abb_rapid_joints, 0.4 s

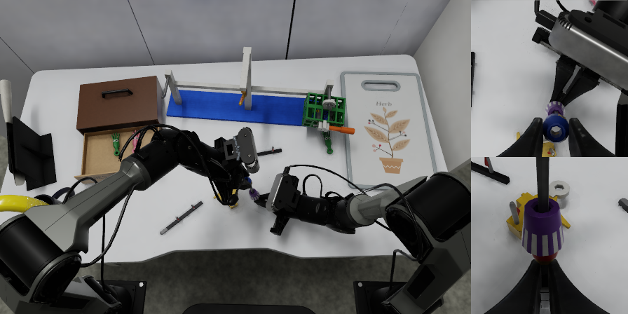R joints 32 108 -25 -38 -44 3, 234 -32 38, 30 77 -56, 93 -36 0, 5. L joints -36 95 -66 -32 48 63, 246 7 155, -2 -53 -85, -98 -15 12, 20. Camera 3 -5 844, 40 4 -92, 0 -100 -4
T_ROB_R: MoveAbsJ [31.9,108.1,-24.9,-38.1,-44.4,2.7], vmax, fine, tool0;
T_ROB_R: g_MoveTo 4.6;
T_ROB_L: MoveAbsJ [-35.8,95.4,-65.7,-31.6,48.1,63.3], vmax, fine, tool0;
T_ROB_L: g_MoveTo 19.8;

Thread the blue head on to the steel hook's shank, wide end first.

T_ROB_R: g_MoveTo 0.0;
T_ROB_L: MoveAbsJ [-36.3,96.3,-64.6,-32.6,45.8,64.5], vmax, fine, tool0;
T_ROB_L: g_MoveTo 0.0;
